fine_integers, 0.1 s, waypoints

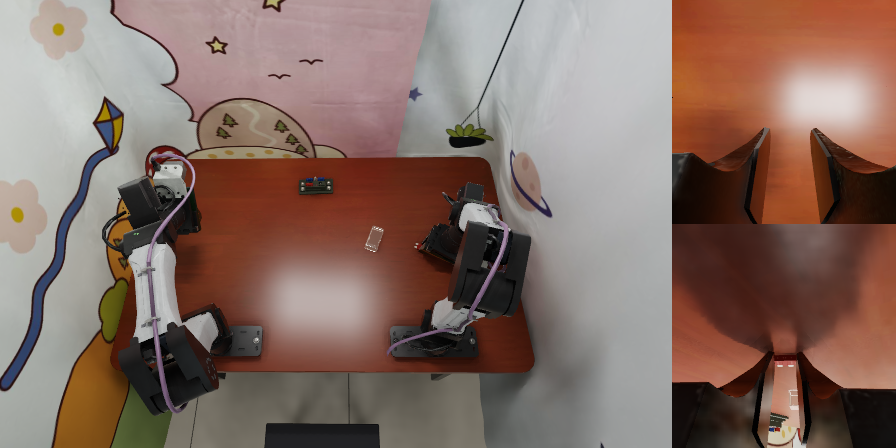R 240 -257 12, 6 13 -99, -89 46 1, 18. L 267 320 149, 76 0 -65, 0 -100 1, 33. Camera -179 -43 970, 46 2 -89, 1 -100 -2
23976,-25698,1181,-15605,25832,1264,1784,26680,32033,14864,28490,44,13097,3260

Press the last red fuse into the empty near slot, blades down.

23752,-25869,2564,-15626,26010,1217,0,26662,32023,14815,28495,-34,13015,3248
